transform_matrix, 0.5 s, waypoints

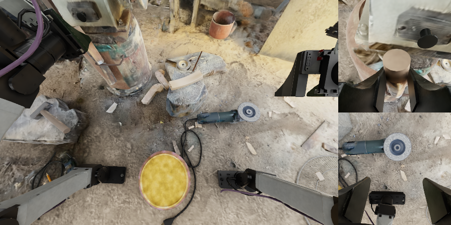R 276 -351 320, 47 0 -88, 2 -100 0, 87. L 436 301 356, 98 -2 -20, 2 -98 22, 32. Camera 94 3 612, 35 3 -94, 3 -100 -2
right matrix: 0.883 0.015 0.470 0.276 0.014 -1.000 0.005 -0.351 0.470 0.003 -0.883 0.320; gripper: 0.087
left matrix: 0.205 0.021 0.978 0.436 0.215 -0.976 -0.025 0.301 0.955 0.216 -0.205 0.356; gripper: 0.032

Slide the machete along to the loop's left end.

left matrix: 0.218 0.026 0.976 0.434 0.210 -0.978 -0.021 0.302 0.953 0.209 -0.218 0.354; gripper: 0.000
